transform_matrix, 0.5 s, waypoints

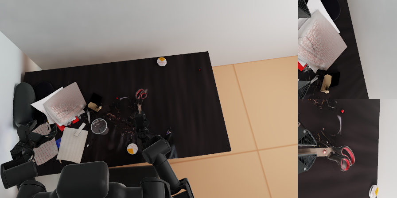R 435 -171 75, 76 11 -64, 15 -99 1, 17. L 373 322 209, 78 -23 -58, -28 -96 0, 108. Camera 117 -212 1386, 30 -1 -95, -3 -100 0
right matrix: 0.628 0.149 0.764 0.435 0.102 -0.989 0.109 -0.171 0.772 0.010 -0.636 0.075; gripper: 0.017
left matrix: 0.555 -0.278 0.784 0.373 -0.157 -0.960 -0.230 0.322 0.817 0.004 -0.577 0.209; gripper: 0.108

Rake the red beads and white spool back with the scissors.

right matrix: 0.635 -0.075 0.769 0.468 -0.041 -0.997 -0.063 -0.315 0.771 0.008 -0.636 0.075; gripper: 0.000
